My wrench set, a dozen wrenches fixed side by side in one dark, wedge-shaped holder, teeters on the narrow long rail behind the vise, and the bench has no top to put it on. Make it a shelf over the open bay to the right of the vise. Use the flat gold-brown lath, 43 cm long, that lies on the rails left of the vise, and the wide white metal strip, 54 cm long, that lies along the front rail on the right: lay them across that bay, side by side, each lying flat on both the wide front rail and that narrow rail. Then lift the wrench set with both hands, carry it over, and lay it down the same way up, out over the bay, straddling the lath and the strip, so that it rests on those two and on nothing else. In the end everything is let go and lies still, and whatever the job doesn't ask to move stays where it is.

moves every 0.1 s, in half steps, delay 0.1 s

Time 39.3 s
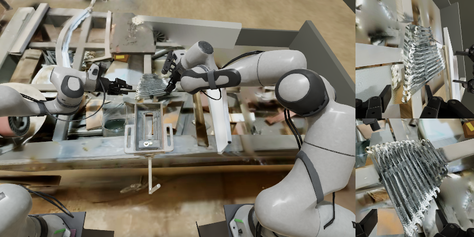C559 R505703426461590520527490596089e598595332 L456709419584550521552415492055e346630313

R498552502 L544528527
R494546506 L538526531
R491540509504502504500 L532526532502494496500
R491538511504504504500 L528526532500494496500
R491530513504502504500 L524524530500494496500e533518520
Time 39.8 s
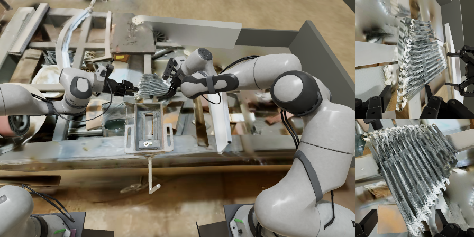C559 R506711424462590519527492596089e598598333 L463712419584550520553415491055e351631317

R491528515506502504500 L524524528500494496500e535514521
R491526517506502504500 L524522528
R491526519506502502500 L522522526
R491528517506502502500 L522520526
R489528517506502502500 L520522526
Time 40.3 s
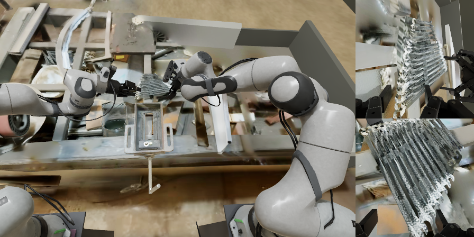C559 R507715424461590519527492596089e597600334 L467714421585549520551414493056e354632319

R489524517506502504500 L516520523
R489518517506502504500 L512518521
R489512519506502504500 L508516521
R491510519506502502500 L507516519
R491508519506502502500 L507516519
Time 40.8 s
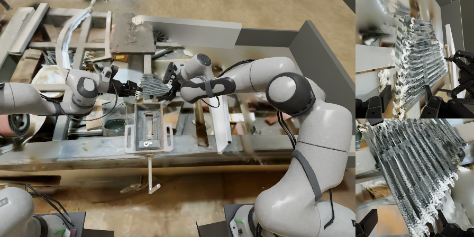C559 R506718424461590519527492596089e596602335 L468715421585549520552415493056e356633320

R491508517506502502500 L507516519e517510509
R491508513 L509514517e515510509
R493508510 L507510513
R498504506 L505504508
hold
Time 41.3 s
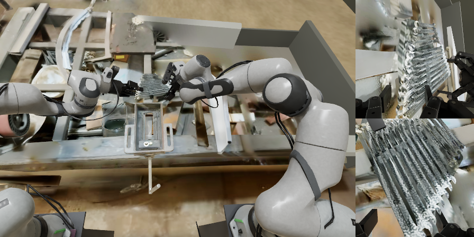C559 R505719426460589521528490596089e595603335 L469717423584549522552415493056e358634321

hold
L496498498
L498496496
L498496496
L498496496
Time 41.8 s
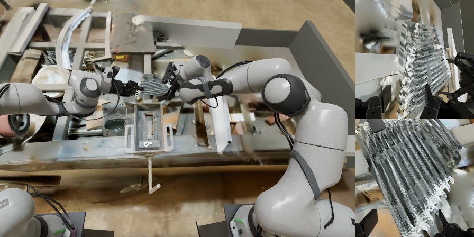C559 R505719427460589522528489595089e595604335 L469717424584549522552415493056e359634321

L498496496
L498496496
L498496496
L498496496
L498496494
L500496494
L500496494
L502496494
L502496496
L500496498
L500498498
hold
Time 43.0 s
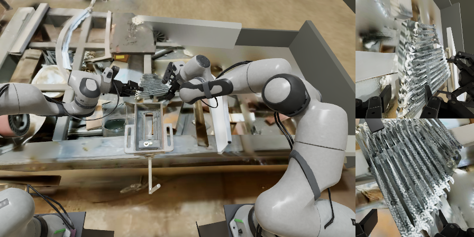C559 R505719427460589522528490595089e595604335 L469717424585549522551414493056e358634321

hold
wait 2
R500498496498500500460 L500500500500500502460
R500500498498500500460 L500500500500500502460
R502500498498500500460 L500500500500500502460
R500502496498500500460 L500502500500500502460
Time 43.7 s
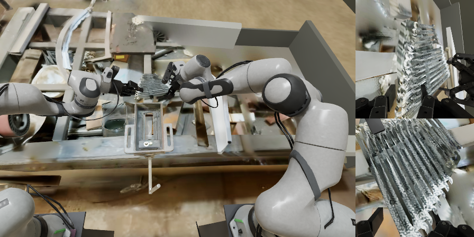C559 R505718427460589522529489595070e595603335 L469717424584549522551414492038e358634321

R496504494498500500460 L500504500500500502467
R491506491498498500460 L502500502500500500472
R491506491498498500460 L502500502500500500472
R490506493498498500460 L502500502500500500472
R490506493
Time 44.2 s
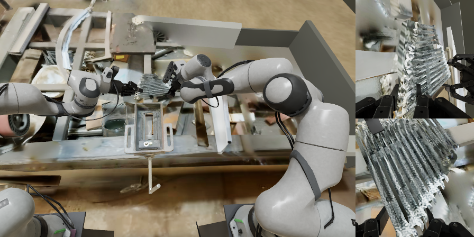C559 R506718427461589522529489595060e596603335 L469717424584549522552415493029e358633321

R490506493
R492506493
R492506493
R483498489 L510494503
R475490486 L520486503
R465478481 L528476502
R457468479 L538466503
R450454476 L544456505
R442440478 L550444508
R439426481 L549434510
R437412485504498506490 L547422512
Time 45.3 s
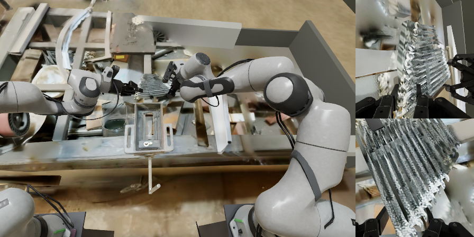C559 R507717426464591520529491595060e595601334 L469715423584550521553415493029e358631321

R435402485505498508490 L545416511e521452508
R433396487505496510490 L545414511e520454505
R433398485505496512490 L545416509500498494490
R433400485503496512490 L545422509500498494490
R431416485503496512490 L545438509500498494490
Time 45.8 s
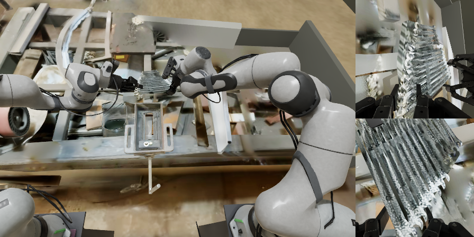C559 R508710426466592520529490595059e595596332 L470707423583552521554416492029e359624321

R431430483503496512490 L544450507501498492490
R429440485503496514490 L542462507501498492490
R427444484503496514490 L542466507501498492490
R427444486505496514490 L541468509501498492490
R427444486505496514490 L541466509501498492490
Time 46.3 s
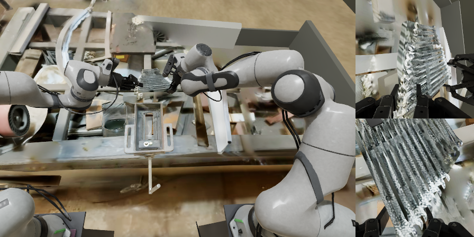C559 R508707425467592520529490595059e596594331 L470704423583552521555417492029e360621321

R427444486505496514490 L541466509501498492490
R427444486505496514490 L541466511501498492490
R447442484505500514490 L561466511501502492490
R467442481505506514490 L581464512501506492490
R496440478505512514490 L611462512501512492490
R518438477507516515490 L633462516501518492490
R532440478509520515490 L649462517501522492490
R538440477509522515490 L655464516503524492490
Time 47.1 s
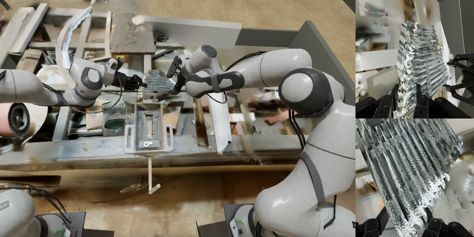C559 R516706422468592520535491593059e599590328 L478704422584552516554417490029e364621323

R538442473509522515490 L656468508503524490490
R534444468511522513490 L654470502501524490490
R504444478511516513490 L622474501501518488490
R500446476511516513490 L619476495501518488490
R498446474513516513490 L619476489499518488490
